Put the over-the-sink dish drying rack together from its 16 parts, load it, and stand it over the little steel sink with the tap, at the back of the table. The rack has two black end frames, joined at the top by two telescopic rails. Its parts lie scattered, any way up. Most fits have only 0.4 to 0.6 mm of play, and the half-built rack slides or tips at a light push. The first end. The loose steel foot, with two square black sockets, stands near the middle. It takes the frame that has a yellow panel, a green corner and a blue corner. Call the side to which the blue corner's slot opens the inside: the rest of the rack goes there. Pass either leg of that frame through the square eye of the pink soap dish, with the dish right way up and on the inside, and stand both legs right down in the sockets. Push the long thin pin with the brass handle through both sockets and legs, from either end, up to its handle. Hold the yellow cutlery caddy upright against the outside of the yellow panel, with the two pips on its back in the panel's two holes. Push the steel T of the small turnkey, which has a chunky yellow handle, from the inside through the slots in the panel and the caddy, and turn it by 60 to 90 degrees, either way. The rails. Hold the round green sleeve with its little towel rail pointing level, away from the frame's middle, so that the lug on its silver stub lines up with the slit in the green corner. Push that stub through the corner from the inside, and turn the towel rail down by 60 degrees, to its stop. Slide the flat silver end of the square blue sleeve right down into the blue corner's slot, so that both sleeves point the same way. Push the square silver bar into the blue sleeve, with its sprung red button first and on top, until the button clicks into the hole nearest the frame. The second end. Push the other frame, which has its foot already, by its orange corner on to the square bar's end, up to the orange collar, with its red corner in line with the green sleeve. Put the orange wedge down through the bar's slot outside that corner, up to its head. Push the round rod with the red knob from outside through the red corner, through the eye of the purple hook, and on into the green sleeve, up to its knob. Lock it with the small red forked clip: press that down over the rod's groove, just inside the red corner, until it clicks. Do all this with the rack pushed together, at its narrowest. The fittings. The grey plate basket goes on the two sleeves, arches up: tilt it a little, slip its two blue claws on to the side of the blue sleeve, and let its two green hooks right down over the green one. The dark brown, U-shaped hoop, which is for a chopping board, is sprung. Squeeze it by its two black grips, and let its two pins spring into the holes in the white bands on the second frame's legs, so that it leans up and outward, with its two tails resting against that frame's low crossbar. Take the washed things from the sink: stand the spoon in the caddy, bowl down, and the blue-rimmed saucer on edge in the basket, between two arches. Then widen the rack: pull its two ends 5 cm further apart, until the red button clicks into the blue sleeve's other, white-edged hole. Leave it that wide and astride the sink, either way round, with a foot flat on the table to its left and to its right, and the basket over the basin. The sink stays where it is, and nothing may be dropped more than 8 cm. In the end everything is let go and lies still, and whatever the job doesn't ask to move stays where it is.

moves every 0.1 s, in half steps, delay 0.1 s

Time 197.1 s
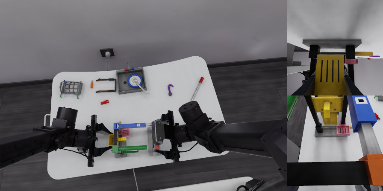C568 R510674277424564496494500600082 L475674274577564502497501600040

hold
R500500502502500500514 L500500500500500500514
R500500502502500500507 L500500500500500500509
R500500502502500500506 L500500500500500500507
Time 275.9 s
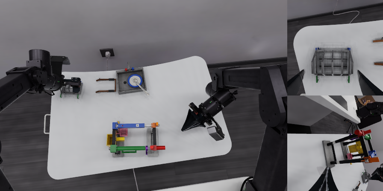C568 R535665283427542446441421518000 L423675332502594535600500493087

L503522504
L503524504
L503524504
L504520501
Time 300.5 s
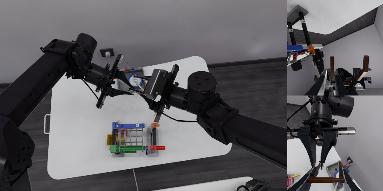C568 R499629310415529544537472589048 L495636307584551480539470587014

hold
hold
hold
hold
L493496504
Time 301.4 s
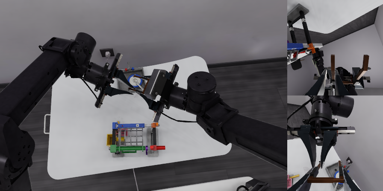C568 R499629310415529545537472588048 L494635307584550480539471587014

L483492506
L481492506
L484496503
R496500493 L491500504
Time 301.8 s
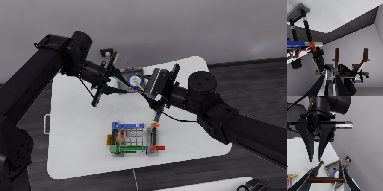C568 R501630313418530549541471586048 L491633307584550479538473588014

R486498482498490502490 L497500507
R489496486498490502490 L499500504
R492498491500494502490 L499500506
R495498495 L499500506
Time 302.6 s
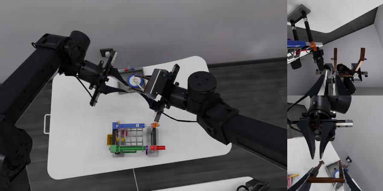C568 R499629311416529546538471588048 L491633308584550480538471588014

hold
hold
R513510505502500491490
R527518511507502484490
R557546511510500469490
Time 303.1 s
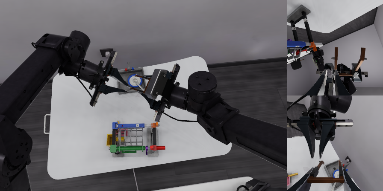C568 R501631312417532546537468587048 L491633308584550480538471588014

R580564510512500457490
R592594483501490453490
R591610457492480453490
R575614419475472466490
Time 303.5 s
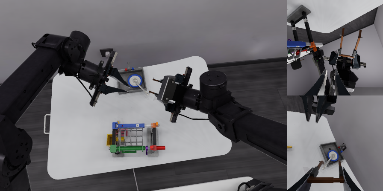C568 R518646310427552544523459588048 L491633308584550480538471588014

R558608394463468481490
R538590376454470497490
R525574370450474506490
R505550383455480509490
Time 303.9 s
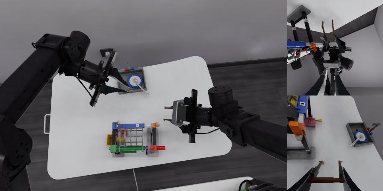C568 R526663290425564516505481598048 L491633308584550480538471588014

R493534397459484510490
R476516431471490510490
R466506454479494508490
R465500479489498504490
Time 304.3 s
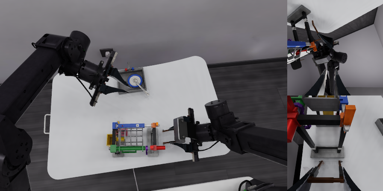C568 R523668277421562500498498600048 L491633308584550480538471588014

R471498490492500502490
R485500495
R496502499
R502504498
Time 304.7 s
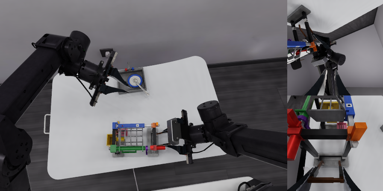C568 R519667276420560498498500600048 L491633308584550480538471588014

R501504496
R501504496
R502504498
R502504498
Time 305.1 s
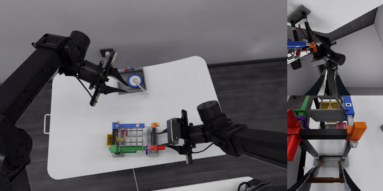C568 R519667276421561498498500600048 L491633308584550480538471588014

hold
hold
hold
R496500499
R490498500
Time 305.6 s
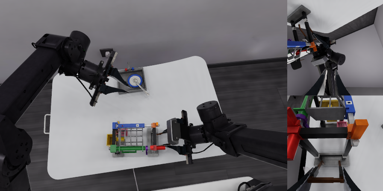C568 R519668275421561498498501600048 L491633308584550480538471588014

R486498501
R486498503
R488498502
R491498504
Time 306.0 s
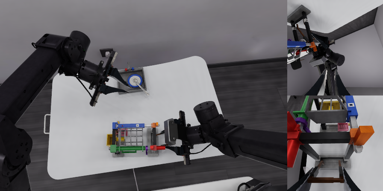C568 R517668275421561497498502600048 L491633308584550480538471588014

R491498504
R488498502
R490498502
R496498503
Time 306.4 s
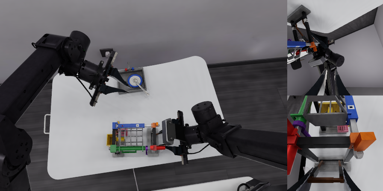C568 R516668275421562497498502600048 L491633308584550480538471588014

R499498504
R498498502
hold
hold
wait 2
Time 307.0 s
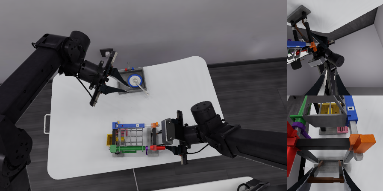C568 R515668275421561498498501600048 L491633308584550480538471588014

hold
hold
R500500500500500500514
R500500500500500500509
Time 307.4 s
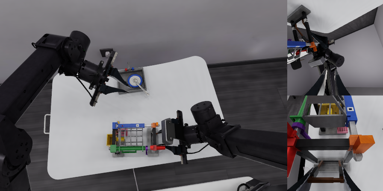C568 R515668275421561498498501600049 L491633308584550480538471588013

R500500500500500500507
hold
hold
hold
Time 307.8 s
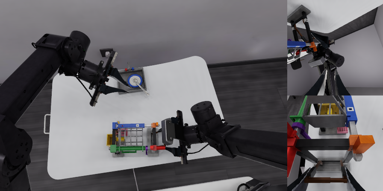C568 R515668275421561498498501600057 L491633308584550480538471588013

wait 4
R500500500500500500508
R500500500500500500508
R500500500500500500505
hold
hold
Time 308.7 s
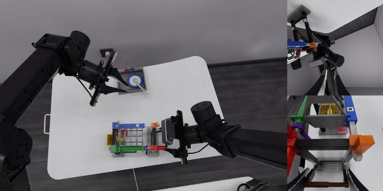C568 R515668275421561498498501600065 L491633308584550480538471588013

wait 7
R500500500500500500507
R500500500500500500507
hold
hold
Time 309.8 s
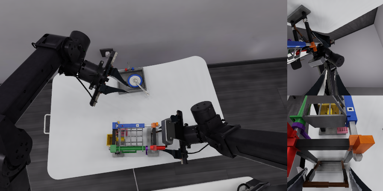C568 R515668275421561498498501600072 L491633308584550480538471588013

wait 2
R510492500
R521484502
R535474499
R540468496
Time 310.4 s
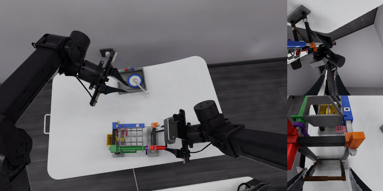C568 R519665276421562499500501600072 L491633308584550480538471588013

R532474496
R522482498
R519486521496508499500
R517484542493520497500
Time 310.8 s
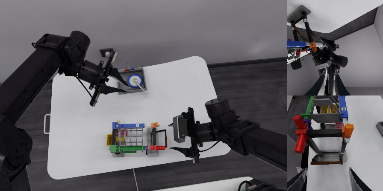C568 R524662278422562500501502600072 L491633308584550480538471588013

R523484581490538490460
R531486612485554485460
R519496635484566481468
R506506638482572481487
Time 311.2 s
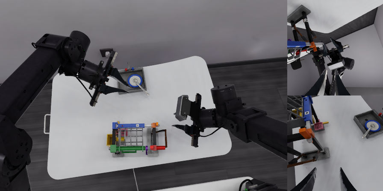C568 R528659297429568517530507595031 L491633308584550480538471588013

R469516629487572488500
R441522618495570495500
R424530589500560502500
R425532571506556507500
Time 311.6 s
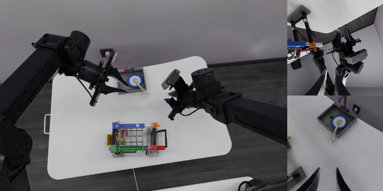C568 R518664317445574539565509575027 L491633308584550480538471588013

R442538536510542508500
R458540513512532510500
R480530500511520506500
R493520495509512504500
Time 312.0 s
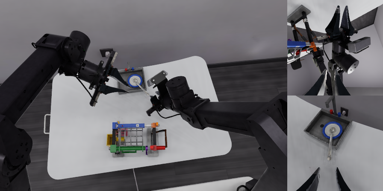C568 R509674318451571551578509562027 L491633308584550480538471588013

R498504502507506503500
R501498506504502501500
R500494508
R500494508
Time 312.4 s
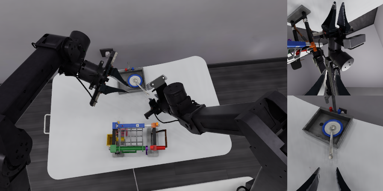C568 R509674318451569553579509561027 L491633308584550480538471588013

R499494506
R499494506
R501496506
R501496506
R501498504
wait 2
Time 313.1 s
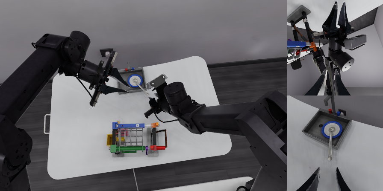C568 R509674319452568554579508560027 L491633308584550480538471588013

hold
R495510505
R488518513
R486524513500502500500
R486522513
R489514508
